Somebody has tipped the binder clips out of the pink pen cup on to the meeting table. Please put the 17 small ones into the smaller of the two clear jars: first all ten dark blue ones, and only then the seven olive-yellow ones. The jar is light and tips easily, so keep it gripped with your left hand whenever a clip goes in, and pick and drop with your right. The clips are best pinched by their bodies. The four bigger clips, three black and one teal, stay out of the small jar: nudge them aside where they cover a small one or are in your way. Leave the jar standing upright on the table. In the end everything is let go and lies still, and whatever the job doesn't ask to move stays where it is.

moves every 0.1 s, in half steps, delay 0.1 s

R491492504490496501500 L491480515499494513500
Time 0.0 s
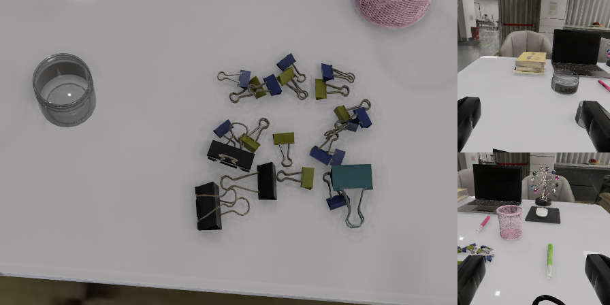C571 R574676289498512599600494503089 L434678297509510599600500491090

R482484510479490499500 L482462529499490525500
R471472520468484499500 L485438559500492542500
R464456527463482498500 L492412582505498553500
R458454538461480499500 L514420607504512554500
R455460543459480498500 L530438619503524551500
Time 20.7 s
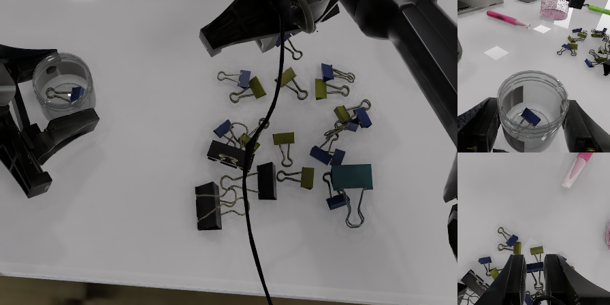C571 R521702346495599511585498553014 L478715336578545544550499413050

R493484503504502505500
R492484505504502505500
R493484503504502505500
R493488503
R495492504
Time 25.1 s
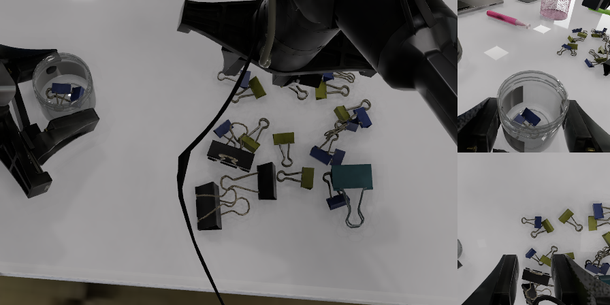C571 R521701337486598511598516485027 L478715336578545544550499413050

R625552462477522472500
R584558467481512481500
R549562474487506487500
R525548478489502491500
R516536477488500493500
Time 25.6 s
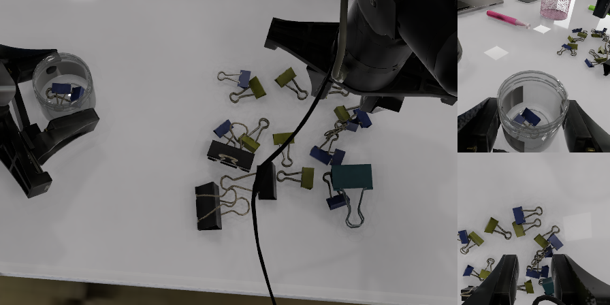C571 R539708334498600506596504473027 L478715336578545544550499413050

R516528477486500492500
R516528477486502492500
R515528476486502492500
R516528474486502492500
R514524478488500493500
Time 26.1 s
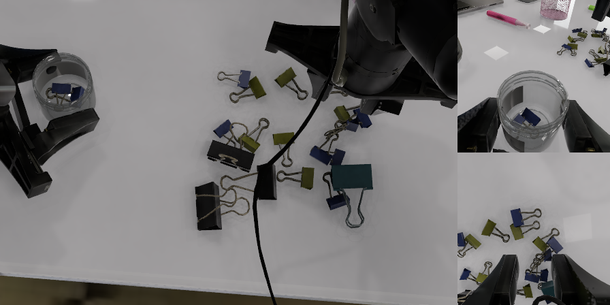C571 R540710334498600506596503473027 L478715336578545544550499413050

R511516483490500494500
R506508490493500496500
R503502492
hold
hold
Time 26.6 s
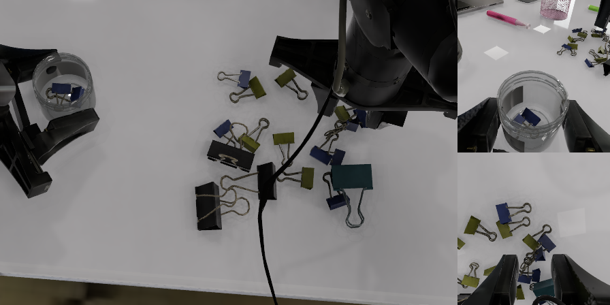C571 R541712332501600502596499473027 L478715336578545544550499413050

hold
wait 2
R499490502501528503495
R499482502501556503495
R499478502501584503490
R498474503502600504493
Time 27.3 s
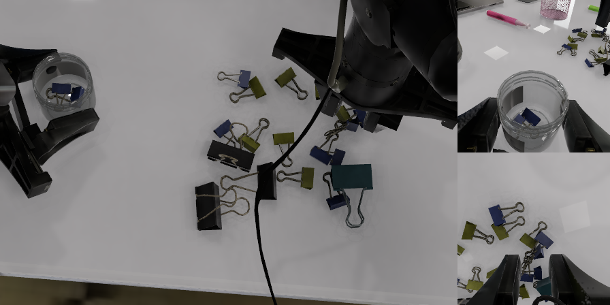C571 R542712331502600501592499462023 L478715336578545544550499413050

R499474502502608504500
R499472502502608504500
R503478499502608504500
R508484495502606504500
R507508497503572502500
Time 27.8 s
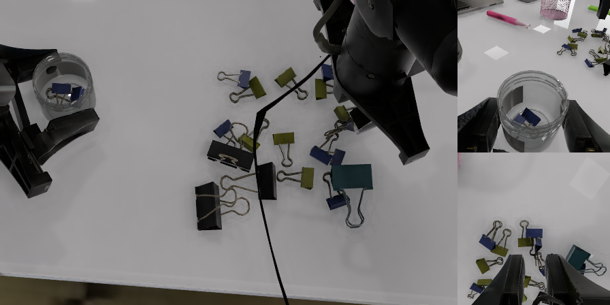C571 R544709329502600499537499407017 L478715336578545544550499413050

R507532497502538501500
R506528499502512501500
R505518503
R505510503
R504508500
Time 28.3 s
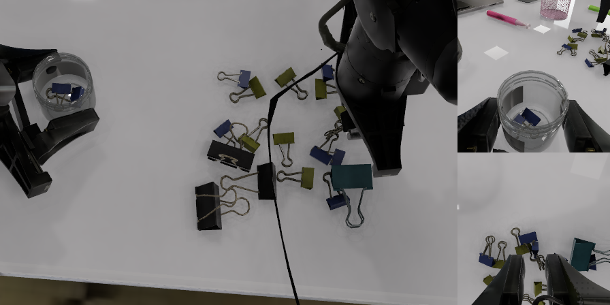C571 R544712328502600500514500401017 L478715336578545544550499413050

R504506500
R504506500
R502506501
R502504501
hold
hold
